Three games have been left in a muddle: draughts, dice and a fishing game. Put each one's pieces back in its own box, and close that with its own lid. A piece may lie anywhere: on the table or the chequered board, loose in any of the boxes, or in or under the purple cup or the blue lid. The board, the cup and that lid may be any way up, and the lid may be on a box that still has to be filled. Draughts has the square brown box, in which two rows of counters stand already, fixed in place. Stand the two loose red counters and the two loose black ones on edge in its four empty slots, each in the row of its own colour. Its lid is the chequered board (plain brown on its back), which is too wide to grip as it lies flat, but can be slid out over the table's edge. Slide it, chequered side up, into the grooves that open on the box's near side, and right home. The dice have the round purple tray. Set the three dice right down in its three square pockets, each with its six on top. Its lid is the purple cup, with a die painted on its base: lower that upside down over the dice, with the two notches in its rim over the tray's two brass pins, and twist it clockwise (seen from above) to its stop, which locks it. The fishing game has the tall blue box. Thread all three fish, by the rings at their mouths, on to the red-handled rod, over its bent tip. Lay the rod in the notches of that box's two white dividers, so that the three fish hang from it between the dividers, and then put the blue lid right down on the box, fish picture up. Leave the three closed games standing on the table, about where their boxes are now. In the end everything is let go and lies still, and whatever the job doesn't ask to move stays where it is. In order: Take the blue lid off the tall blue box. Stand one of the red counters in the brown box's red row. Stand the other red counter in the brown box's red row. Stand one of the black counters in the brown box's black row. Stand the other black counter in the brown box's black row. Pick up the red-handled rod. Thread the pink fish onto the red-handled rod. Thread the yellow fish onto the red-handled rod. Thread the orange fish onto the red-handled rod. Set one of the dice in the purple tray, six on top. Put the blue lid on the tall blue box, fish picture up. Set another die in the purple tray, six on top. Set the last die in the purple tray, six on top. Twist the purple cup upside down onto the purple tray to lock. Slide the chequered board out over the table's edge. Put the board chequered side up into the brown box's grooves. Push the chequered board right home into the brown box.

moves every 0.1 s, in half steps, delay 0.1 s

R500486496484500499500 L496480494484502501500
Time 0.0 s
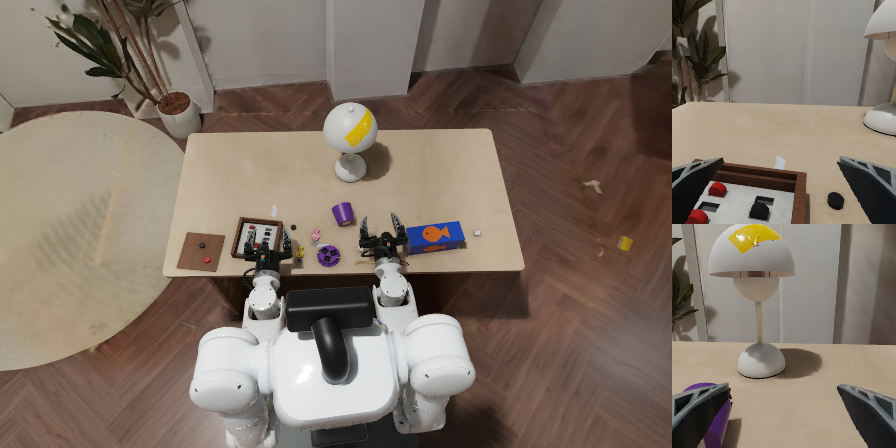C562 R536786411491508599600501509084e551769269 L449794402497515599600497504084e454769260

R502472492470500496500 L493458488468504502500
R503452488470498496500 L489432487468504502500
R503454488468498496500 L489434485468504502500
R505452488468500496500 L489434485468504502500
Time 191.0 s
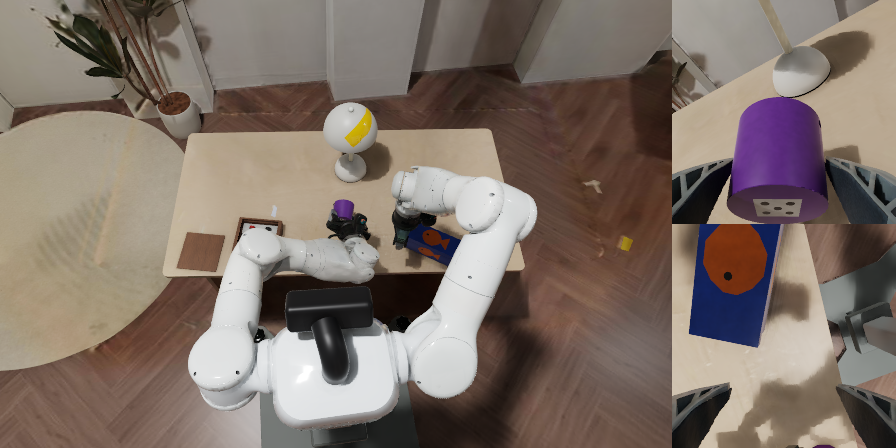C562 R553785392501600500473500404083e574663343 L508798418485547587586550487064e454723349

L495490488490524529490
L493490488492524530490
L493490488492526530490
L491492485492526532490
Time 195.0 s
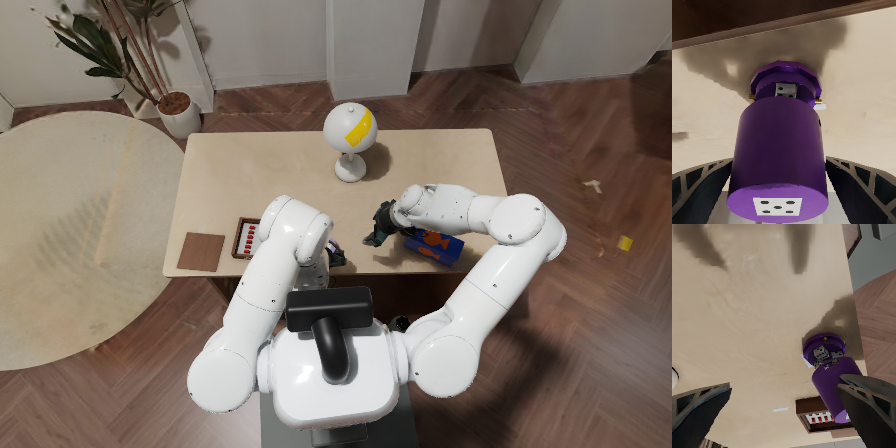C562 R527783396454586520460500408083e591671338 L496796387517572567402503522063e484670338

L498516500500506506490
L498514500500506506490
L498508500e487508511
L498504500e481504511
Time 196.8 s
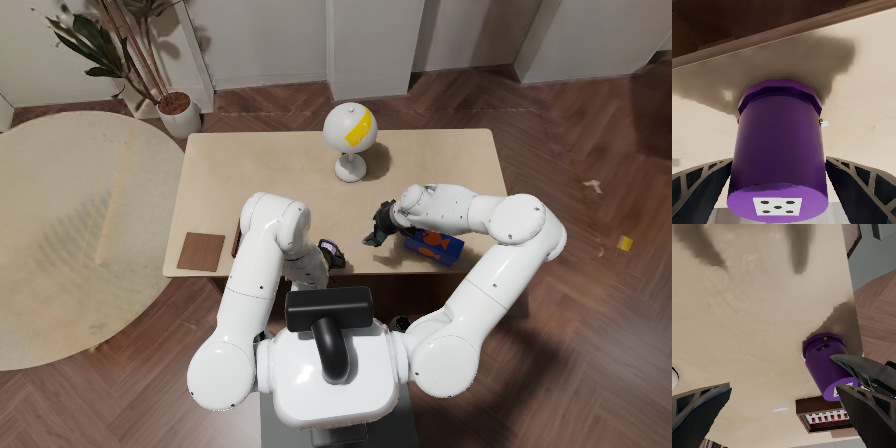C562 R527783396454586520460500408083e591671338 L496804389516577562403501525063e472676345

L503502512484500505490
L503502510486500503490e470494506
L502508506480500505490e461500510
L502504508488498501490
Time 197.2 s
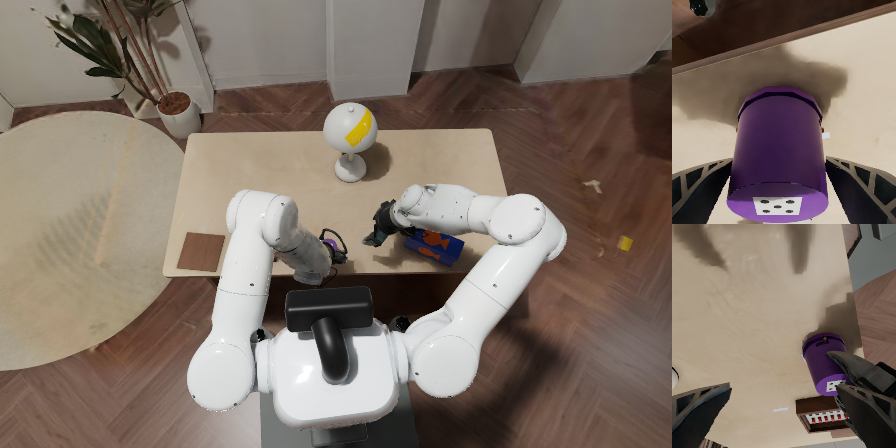C562 R527783396454586520460500408083e591671338 L496805391513586550403500525063e467675346

L504500504
hold
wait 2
L500504500
L500510500
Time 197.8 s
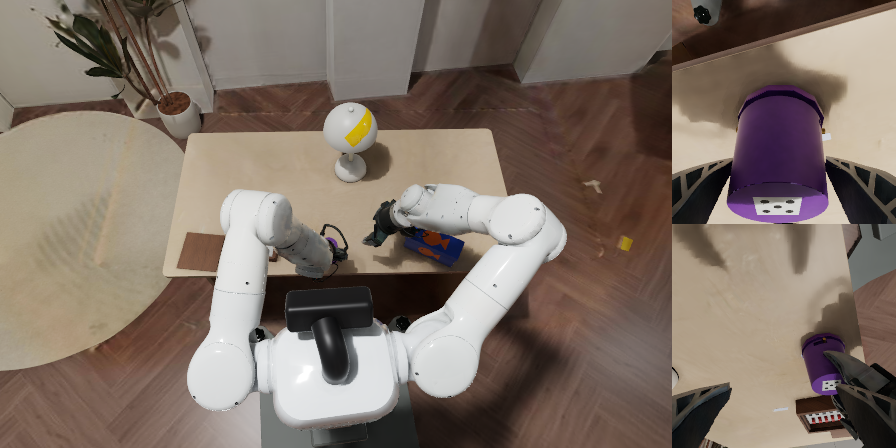C562 R527783396454586520460500408083e591671338 L497806391513586549403501525063e465675347

L500510500
L498510500e484514507
L498508498500516502490e480508507
L500506494498532500490
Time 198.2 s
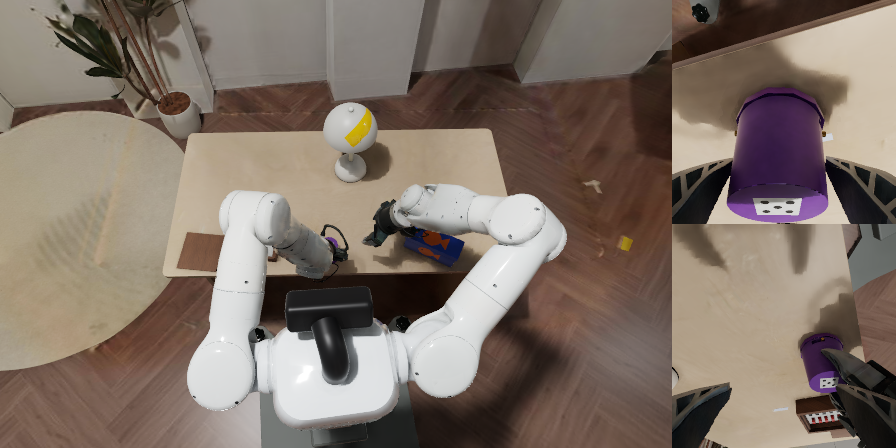C562 R527783396454586520460500408083e591671338 L497806392516585550404500529063e463676348

L496506492496538502490
L494506492496538502490
L494506494498538502490
L494506494498538502490e488502503
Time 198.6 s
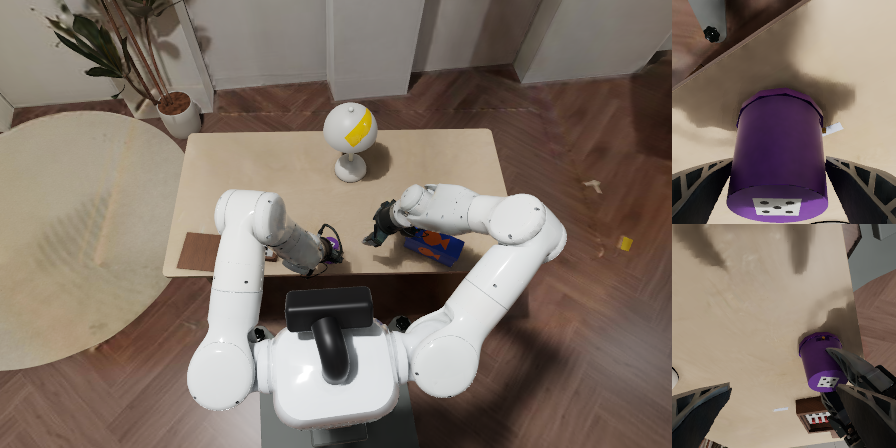C562 R527783396454586520460500408083e591671338 L498806392529585543417501555063e462676348

L494506494498538502490e486504503
L492506494498536502490
L492506494498538502490
L492506496500538502490
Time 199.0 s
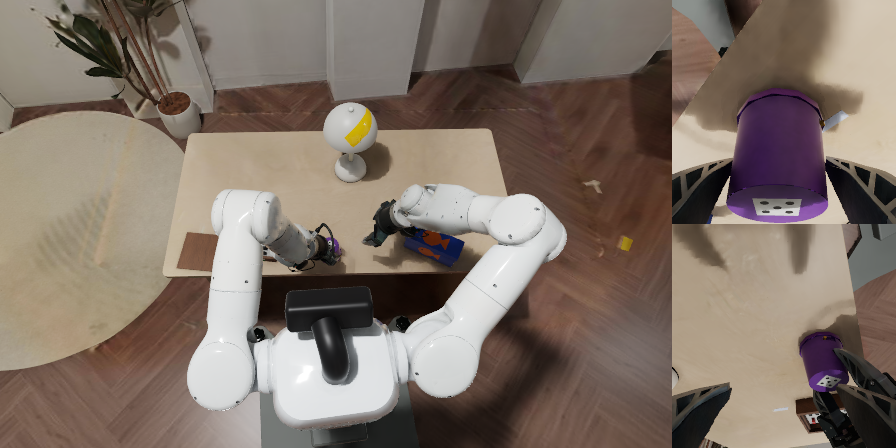C562 R527783396454586520460500408083e591671338 L498806391541585532438501579063e460676348

L494506498500522502490
L494506498498506502490
L494506496e492502502
L494506496
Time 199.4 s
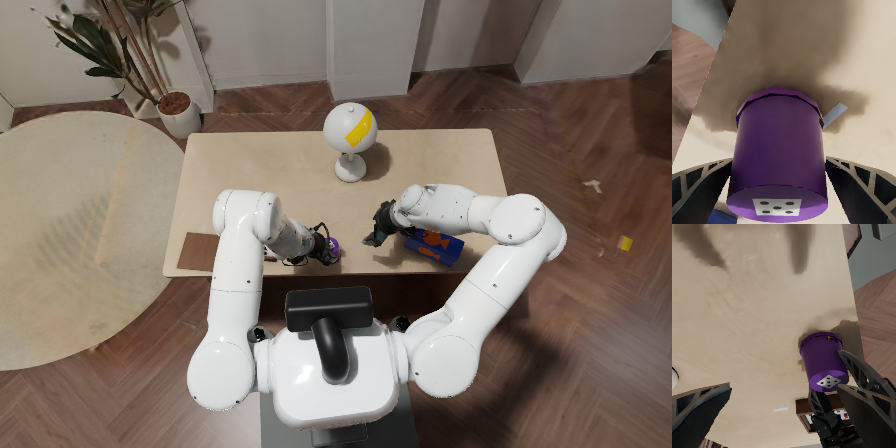C562 R527783396454586520460500408083e591671338 L498806391543585529444500583063e460676348

L494506496
L494506496
L494506496
L494506496
L494506496
L494506496
L494506496
L494506496
L494506496
L494504496498498502515
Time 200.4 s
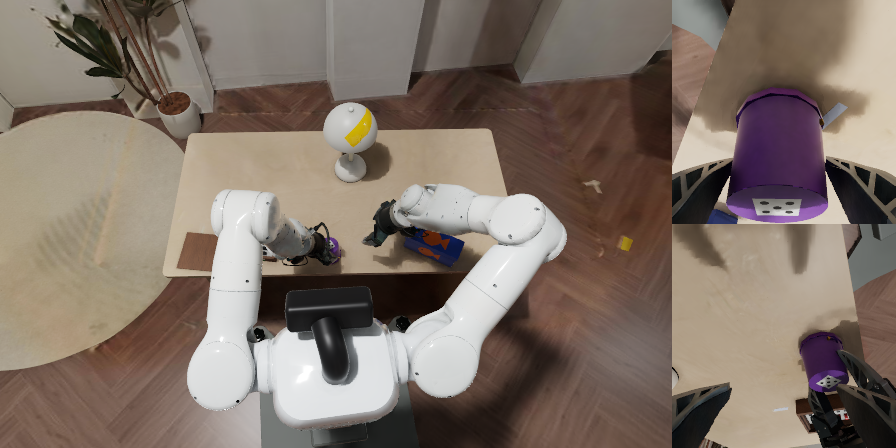C562 R527783396454586520460500408083e591671338 L498806391543586529443501582065e460677348

L494502496498498502515
L496502496500500502510
hold
hold
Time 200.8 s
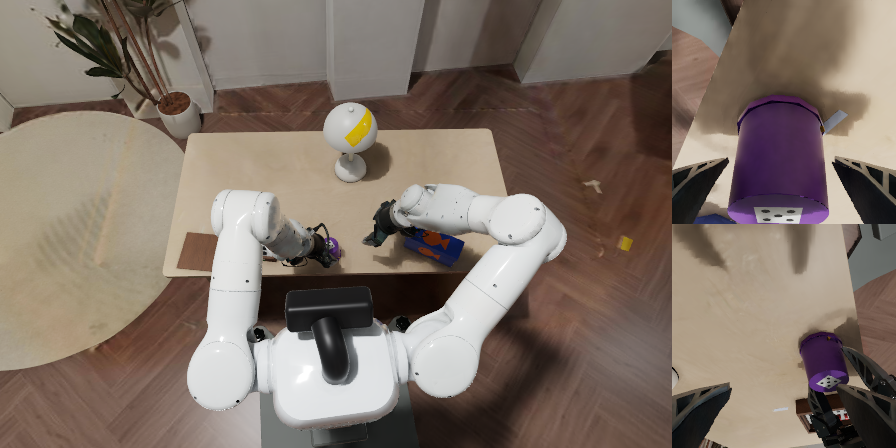C562 R527783396454586520460500408083e591671338 L497807390542586528443501582077e459675348

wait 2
L494468498500500500493
L488440493500500500493
L492452500
R474500498502500504500 L478460503498492500500
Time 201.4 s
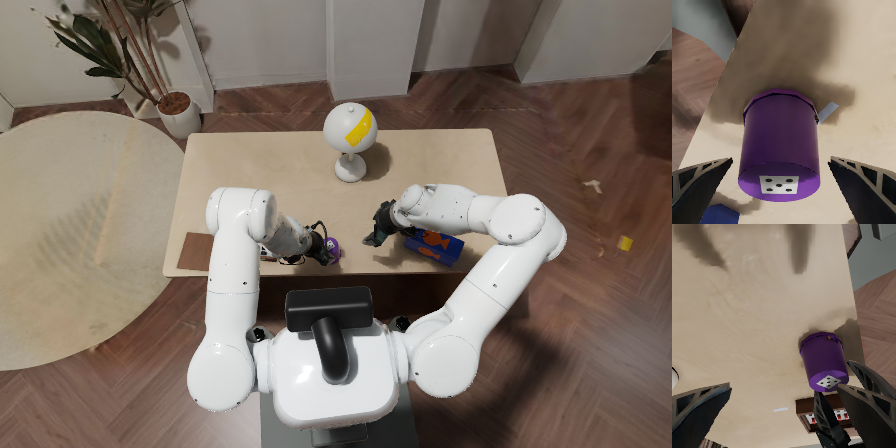C562 R527783396454586520460500408083e591671338 L495800390542586529443500582070e458670345

R450500497504500508500 L460456504494486502500
R444500493504498508500 L453448509496486504500
R438500492503498510500 L447460513496486504500
R428500492503500512500 L437472512494486502500
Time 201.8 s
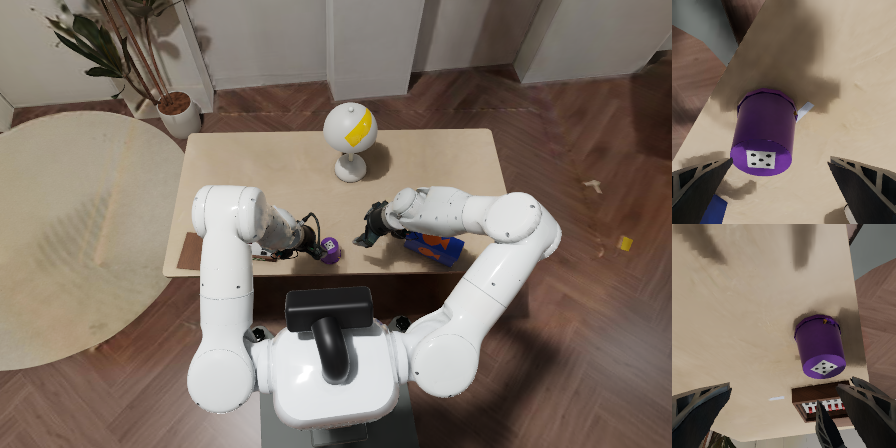C562 R515782396448582523460500408083e588673341 L485791391537588529435502576070e454662342

R424502491503500512500 L429476516496484504500
R452502493502498508500 L455484511498490502500
R452500493504498508500 L459488510496492502500
R438500494505500510500 L443490513494488502500
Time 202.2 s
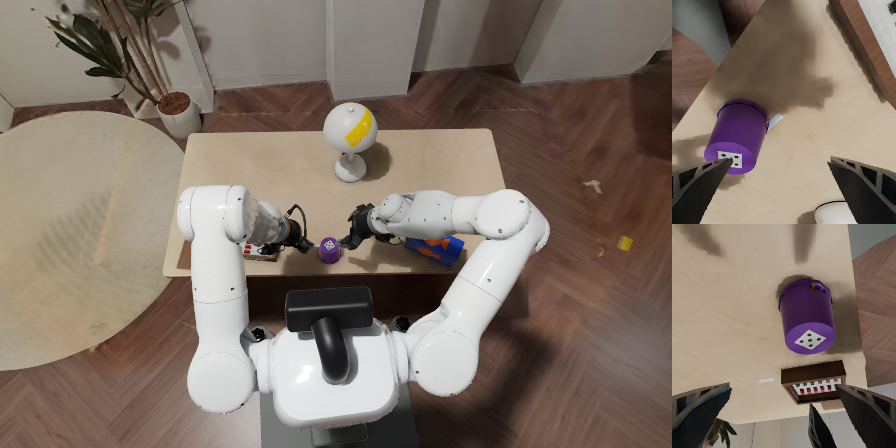C562 R506782395443578525460501408083e586676344 L477789392534590528430504572070e450659340

R422500489503498512500 L429486522496484504500
R448502491502498508500e489524515 L453490515498490502500
R448502495504500508500e491526515 L455492513498490502500
R436502496503502512500 L443494515496488504500
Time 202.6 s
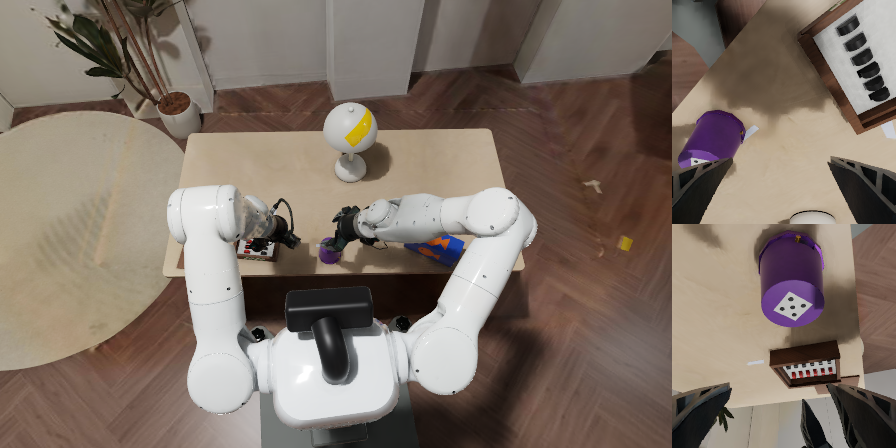C562 R493782394438573528460501408083e582680347 L466787395530591528425504566070e446659339

R422500491503498514500 L429492520496484504500
R450502495504498508500 L453494515498490502500
R450502495504500508500 L451498513498490502500
R438500496503502510500 L441500515496488502500
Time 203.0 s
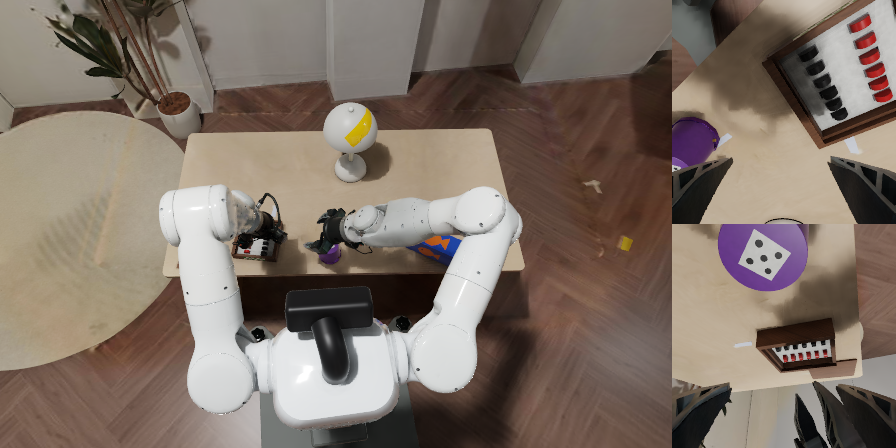C562 R479782393431566530460500408083e577685351 L453786398525593528419504558070e442659339

R424500491503500512500 L427500516494484504500
R448500495504498508500 L453500511496490502500
R450502495504498508500 L455502513496490502500
R438500498505500510500 L443506513494488502500
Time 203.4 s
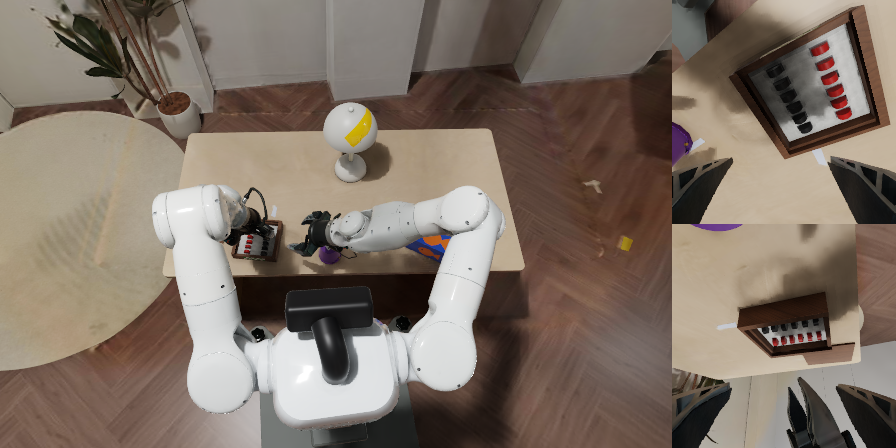C562 R467782393427560532460501408083e571690355 L442786400521594526415505552070e439661339

R424502491505500512500 L429506518496484504500
R448502493502500508500e477532511 L451504511498490502500
R450502493502500508500e479534509 L451506511496490502500
R440500498505500512500 L437510512494486504500
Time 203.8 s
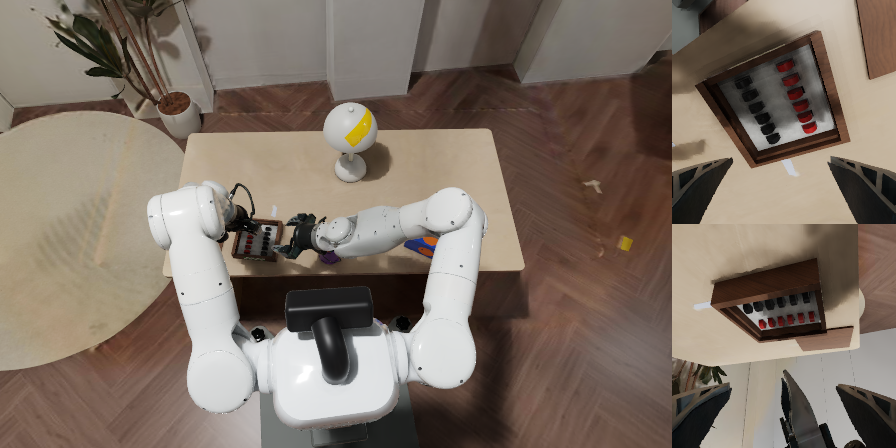C562 R456781392423554534460500408083e564695357 L431787403517595525410504544070e435664341

R426500492505498512500 L425512518494484504500
R458502495502500506500 L427514516494486504500
R486500497 L427518518496484504500
L429518516494484504500
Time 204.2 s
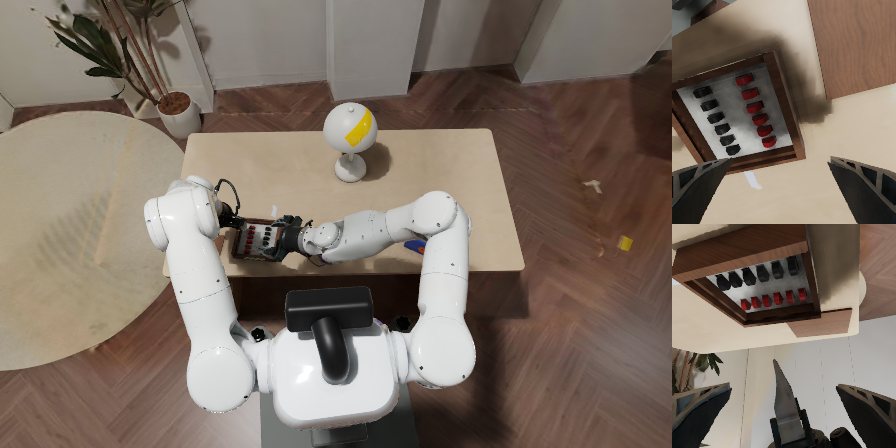C562 R448782391420550534461500408083e560699358 L417790406512597522406503534070e431670343

L429522516494484504500
L429526518496484504500
L431530514494486504500
L433536512494486504500
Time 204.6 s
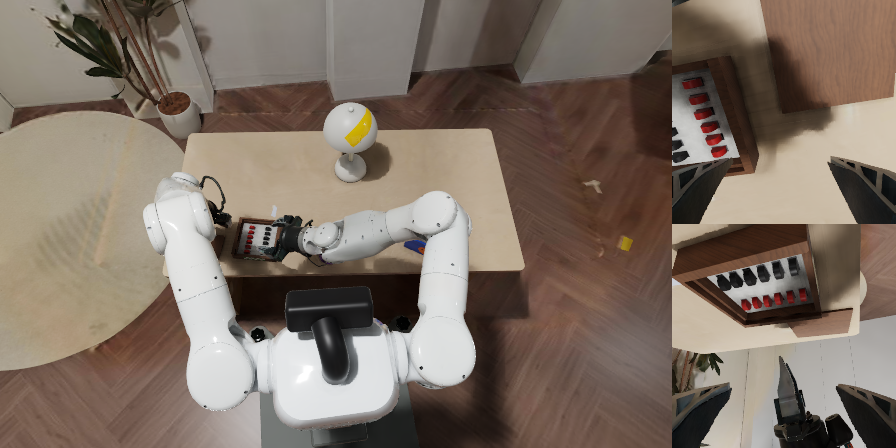C562 R448782391420550534461500408083e560699358 L405794409508598520403502525070e428678345

L439542514496486504500
L447542509494486502500
L466530506496490502500
L482530507498494502500
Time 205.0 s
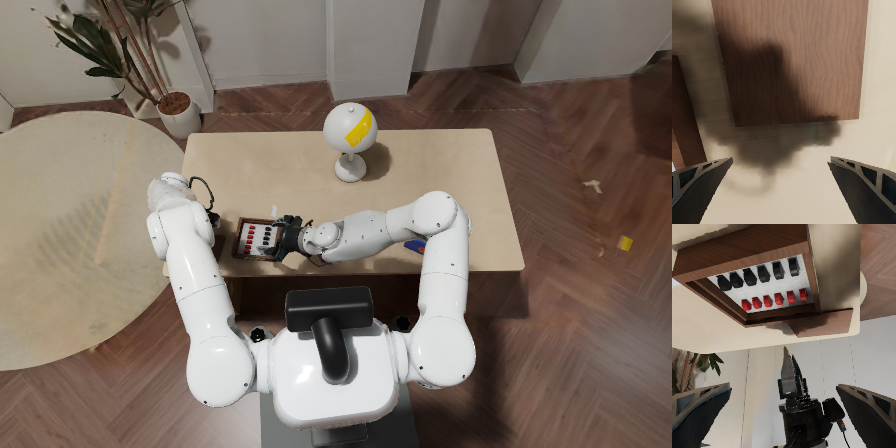C562 R448782391420550534461500408083e560699358 L394801411503599517401501516070e424690346

L492532504498494500500
L492532500
L492526500498496500500
L496520502
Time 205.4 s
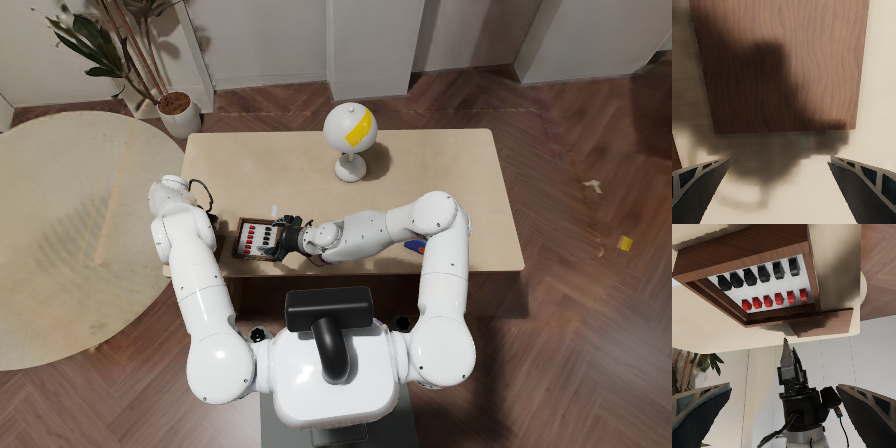C562 R448782391420550534461500408083e560699358 L392807412502599515401500514070e423696347

L498516502500496500500
L498516500
L496516500
L496516500498496500500
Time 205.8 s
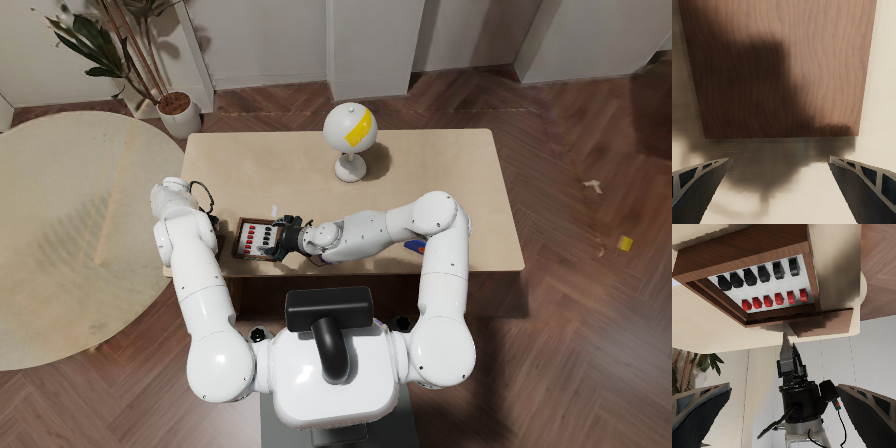C562 R448782391420550534461500408083e560699358 L392809412502599516401500513070e423699347

L498512500
L500506500
hold
hold
